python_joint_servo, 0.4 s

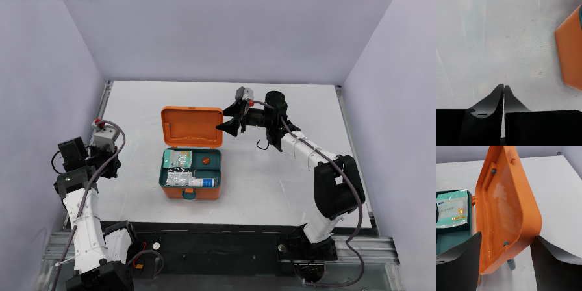R joints 23 98 67 23 -56 -9, 378 -3 244, 20 98 -8, 98 -20 4, 51. L joints 25 50 52 -50 27 26, 229 338 196, 74 -16 -65, -22 -98 0, 0. Camera -165 0 978, 51 1 -86, 2 -100 0
right.servo_j([0.394, 1.712, 1.170, 0.409, -0.979, -0.151])
right.gripper.move(0.051)
left.servo_j([0.429, 0.864, 0.908, -0.876, 0.477, 0.451])
left.gripper.move(0.000)

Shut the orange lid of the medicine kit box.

right.servo_j([0.506, 1.460, 0.887, 0.432, -0.870, -0.529])
right.gripper.move(0.050)
